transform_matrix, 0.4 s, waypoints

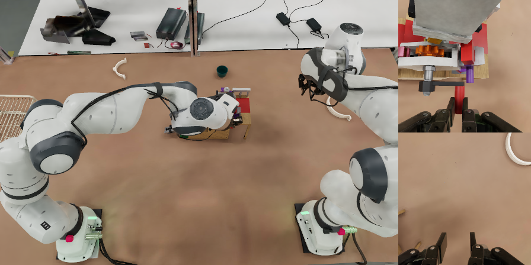R 472 -482 286, 0 0 -100, -40 -92 0, 36. L 351 -148 241, 30 -38 -88, -3 -92 39, 14. Camera -157 -10 1206, 44 0 -90, -2 -100 -1
right matrix: 0.917 -0.400 0.002 0.472 -0.400 -0.917 0.000 -0.482 0.002 -0.001 -1.000 0.286; gripper: 0.036
left matrix: 0.954 -0.028 0.297 0.351 0.092 -0.920 -0.382 -0.148 0.284 0.392 -0.875 0.241; gripper: 0.014

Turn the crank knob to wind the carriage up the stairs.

right matrix: 0.916 -0.401 0.001 0.471 -0.401 -0.916 0.003 -0.482 -0.001 -0.003 -1.000 0.286
left matrix: 0.964 0.012 0.264 0.342 0.114 -0.920 -0.374 -0.162 0.238 0.391 -0.889 0.218; gripper: 0.000
